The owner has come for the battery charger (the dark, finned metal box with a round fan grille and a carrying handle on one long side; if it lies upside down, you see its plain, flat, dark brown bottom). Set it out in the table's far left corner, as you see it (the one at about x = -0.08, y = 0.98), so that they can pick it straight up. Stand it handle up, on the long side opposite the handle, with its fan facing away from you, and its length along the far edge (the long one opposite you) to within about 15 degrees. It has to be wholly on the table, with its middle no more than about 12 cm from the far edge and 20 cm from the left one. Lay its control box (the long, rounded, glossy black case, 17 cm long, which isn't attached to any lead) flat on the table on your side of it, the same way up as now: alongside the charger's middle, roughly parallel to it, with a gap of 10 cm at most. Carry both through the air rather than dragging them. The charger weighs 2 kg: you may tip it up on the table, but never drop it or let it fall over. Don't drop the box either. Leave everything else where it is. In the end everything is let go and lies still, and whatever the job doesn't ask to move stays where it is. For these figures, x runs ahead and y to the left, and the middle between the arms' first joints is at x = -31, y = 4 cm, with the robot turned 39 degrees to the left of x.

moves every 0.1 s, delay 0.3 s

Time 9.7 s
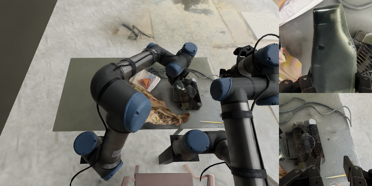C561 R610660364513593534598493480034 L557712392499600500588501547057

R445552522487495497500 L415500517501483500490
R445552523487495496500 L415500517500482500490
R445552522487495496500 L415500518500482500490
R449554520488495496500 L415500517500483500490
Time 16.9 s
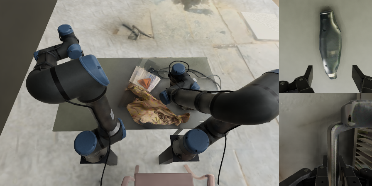C561 R570740382511599500599489501018 L404712422499600501503499600052

R519459502500500527490 L578490477503522503500
R520461502500500527490 L578490477503521503500
R525463502500500527490 L578490478503521503500
R527465502501500527490 L578490478502521503500
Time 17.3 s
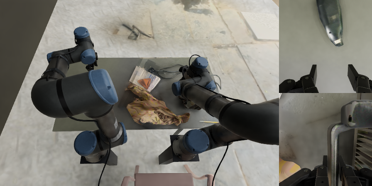C561 R575726382477597499597523501018 L431708415496600505528496596052

R530468502501500527490 L578490478502522503500
R532470502501500527490 L578490477502521503500
R534474502500500528490 L578490476502521502500
R536476502501500528490 L578491476502521503500
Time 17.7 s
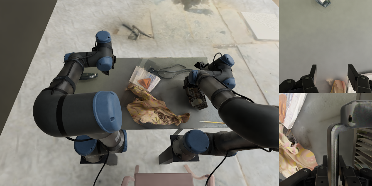C561 R585713382446584499584554500018 L459704407494599510553495585052

R538480503501500527490 L578490478503521503500
R540483503501500527490 L578490478503522503500
R541488503501500527490 L578490479503521502500
R541491502501500527490 L578490478502521503500
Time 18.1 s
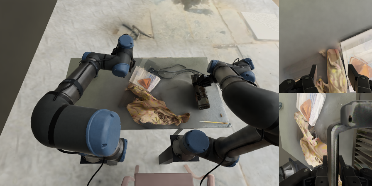C561 R596706382423564498564577500018 L484701399494599514571495570052

R537495502501500524490 L578491478502521503500
R533497503500500521490 L578491478502522503500
R519499502500501512490 L578491478502522503500
R508499502501501505490 L578491478502521503500
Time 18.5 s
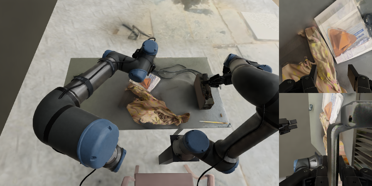C561 R612702383405531498531595500018 L517696390495598519589495545052

L576492478502520503500
R500498501 L574492479502520503500
R500498500 L562493482502517503500
R500498500 L551495486502514502500
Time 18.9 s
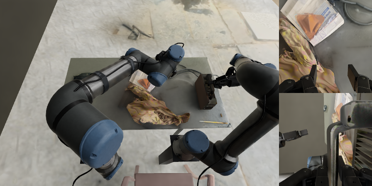C561 R617702383402520499520598500018 L545692382498597523598497520052

L527499492501507501500
L512501497500503501500
L500502500
L500502501
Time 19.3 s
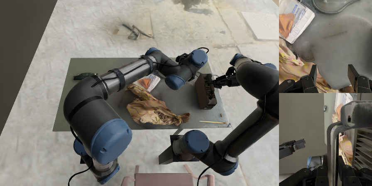C561 R617702383402520499520598500018 L564689377500597526600499501052

L500503500
L500503500
hold
hold
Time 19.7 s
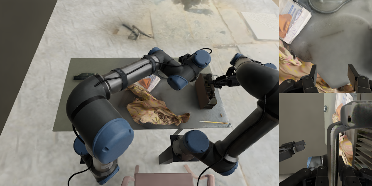C561 R617702383402520499520598500018 L564689377500597526600500502052

hold
hold
hold
hold
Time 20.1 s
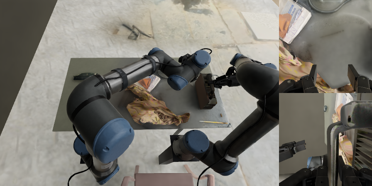C561 R617702383402520499520598500018 L564690377499597526600500502052

R500501500
hold
R500502500
R500503501
R500503501
R500503501
R500504500
R500504500
R500500500
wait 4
R500500500500500500523
R500500500500500500523
R500500500500500500523
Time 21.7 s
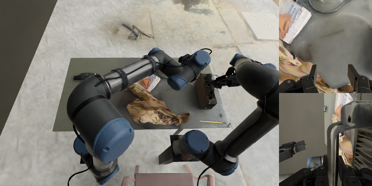C561 R617702383402520499520598500018 L564690377499597526600500501052

R500501500500500500515
R512498500
R524496500
R535480500
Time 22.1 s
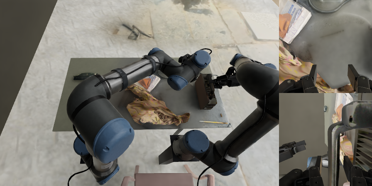C561 R617702383402520499520598500040 L564690377499597526600500501052

R535467500
R532447495500501497500
R527438490500502495500
R531448470498505485500 L510497501
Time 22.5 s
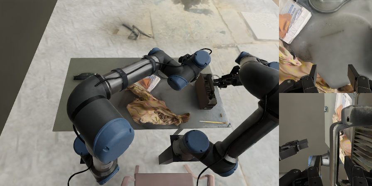C561 R627695384402520499520598500040 L564690377499597526600500501052

R538465455497507477500 L521495501
R542485442496509470500 L541489502
R541492442497509470500 L553487503
R540498440497509469500 L567483504
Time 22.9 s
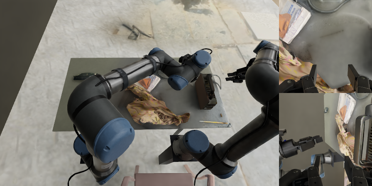C561 R639677375407536504536593497040 L568689377499597526600500501052

R541498440497509469500 L572483504
R535498448497508473500 L575482504
R531498455497507478500 L575482505
R517499475498504488500 L569495504
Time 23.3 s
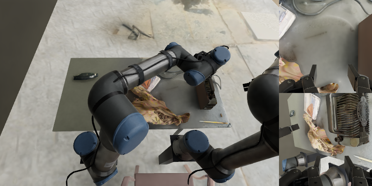C561 R654675353429569511568572488040 L590684378499597526600500501052

R507500488499502495500 L563508504
L538525502
L520530501
L503523500
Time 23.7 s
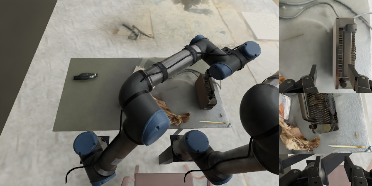C561 R662674342444582513580557482040 L613681380499597526600500501052

L502509500
hold
hold
hold
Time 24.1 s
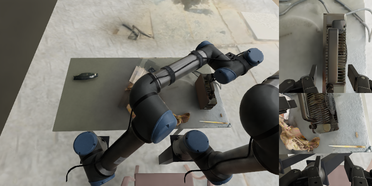C561 R661674342444582513580557482040 L620689380499597526600500501052

L500508502
L501516503
L502527506500501500500
L502533509
L501534510
L501532509
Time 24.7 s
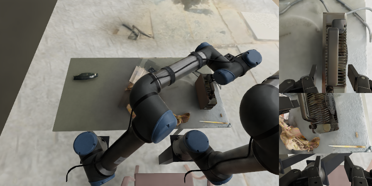C561 R661674342444582513580557482040 L621694381499597526600500501052

L500528507
L500527507
L500516505500501500460
L500507503500500500460
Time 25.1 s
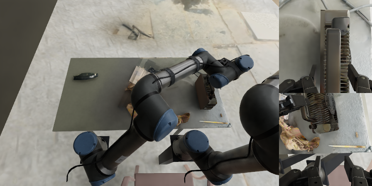C561 R661674342444582513580557482040 L621706384499597526600500501052

L500500500500500500460
L500500500500500500466
L500500500500500500477
L500500500500500500477
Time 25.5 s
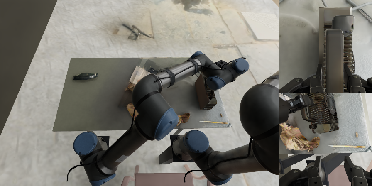C561 R661674342444582513580557482040 L621710385499597526600500500024

L500500500500500499477
hold
hold
hold
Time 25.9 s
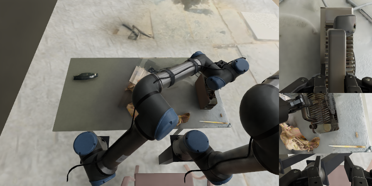C561 R661674342444582513580557482040 L621710385500597526600500500024

hold
L500496500
L500492500
L500482500
L501472501
L500462502
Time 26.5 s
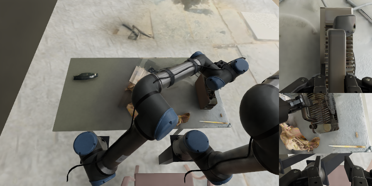C561 R661674342444582513580557482040 L621710385500597525600500500024

L499456502
L494453504501498499490
L489453506501497499490
L478459509501495499490
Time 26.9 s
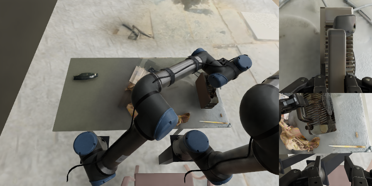C561 R661674342444582513580557482040 L620702385499597525600501500024

L472463511501494498490
L460474513501492499490
L454482515501491499490
L444488518501489499490
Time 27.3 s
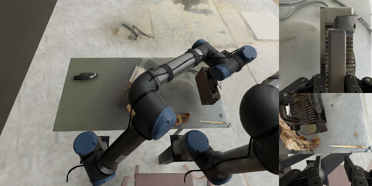C561 R661674342444582513580557482040 L614690387498597525600501505024

L440489521502488498490
L434491521502486499490
L433492522502486499490
L432492522501486499490
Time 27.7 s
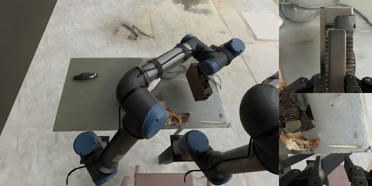C561 R661674342444582513580557482040 L594687393494597524598501518024

L432492523501486499490
L432492522501486499490
L432492522502486499490
L431492522502487499490
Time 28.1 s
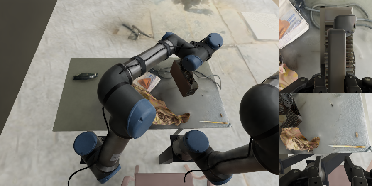C561 R661674342444582513580557482040 L570687400490597523594502535024

L431492523502486499490
L431493523501486499490
L431493522501486499490
L431494522501486499490
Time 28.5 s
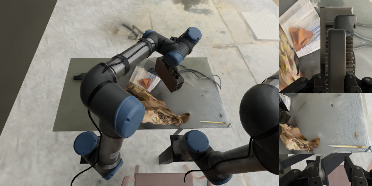C561 R661674342444582513580557482040 L545687408486597521586501550024

L431494522502486499490
L432494522502486500490
L432493522502487500490
L431493522501486500490
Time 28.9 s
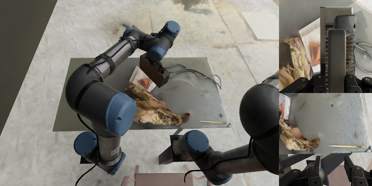C561 R661674342444582513580557482040 L519687416483597518576501565024

L430494522501486499490
L431494522501486499490
L431495521501487500490
L431494522502486500490
